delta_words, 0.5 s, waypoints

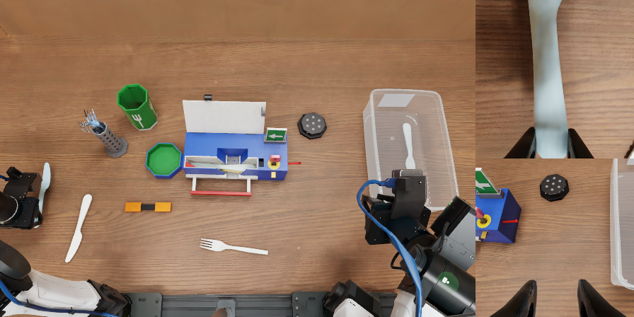R 255 636 151, -15 72 68, 99 12 9, 29. L -505 817 147, 3 100 -4, 100 -3 -2, 22. Camera 861, -1 94 35, 100 1 0

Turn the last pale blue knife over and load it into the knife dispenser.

R left 65 up 24 near 5 tipaway 13 ccw 4 tipleft 25 open 6 L right 140 up 71 near 8 tipaway 5 cw 2 tipright 7 close 7
